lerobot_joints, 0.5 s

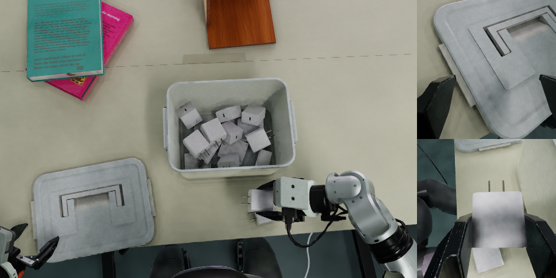R joints -8 -68 -9 -35 42 35 64, 179 -100 121, 8 81 -58, 100 -10 1, 41. L joints 31 51 47 1 -34 24 -72, 145 350 44, 67 -43 -61, -38 -90 22, 78. Camera 78 7 918, 28 -1 -96, -5 -100 0
{"right_j1.pos": -8.1, "right_j2.pos": -68.2, "right_j3.pos": -9.3, "right_j4.pos": -35.4, "right_j5.pos": 41.7, "right_j6.pos": 34.9, "right_j7.pos": 64.2, "right_grip.pos": 50, "left_j1.pos": 30.8, "left_j2.pos": 50.7, "left_j3.pos": 46.7, "left_j4.pos": 1.1, "left_j5.pos": -33.6, "left_j6.pos": 24.5, "left_j7.pos": -72.1, "left_grip.pos": 95}

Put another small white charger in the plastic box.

{"right_j1.pos": -39.3, "right_j2.pos": -66.8, "right_j3.pos": 2.2, "right_j4.pos": -20.9, "right_j5.pos": 49.1, "right_j6.pos": 43.1, "right_j7.pos": 64.8, "right_grip.pos": 33, "left_j1.pos": 30.8, "left_j2.pos": 50.7, "left_j3.pos": 46.7, "left_j4.pos": 1.1, "left_j5.pos": -33.6, "left_j6.pos": 24.5, "left_j7.pos": -72.1, "left_grip.pos": 97}
